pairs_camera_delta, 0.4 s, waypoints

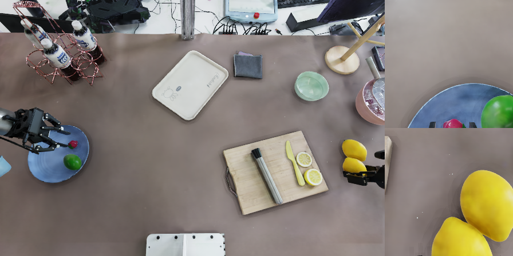R 601 159 784, -9 1 100, 97 -22 9, 88. L -465 41 772, 45 32 83, -1 94 -35, 43. Camera 816, 1 -35 -94

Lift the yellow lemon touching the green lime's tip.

R: position x=+0 y=-4 z=+6 rotation rx=-0.1 ry=+0.4 rz=+0.4 grip=-1 | L: position x=+0 y=+0 z=+0 rotation rx=+0.1 ry=+0.2 rz=-0.2 grip=-1
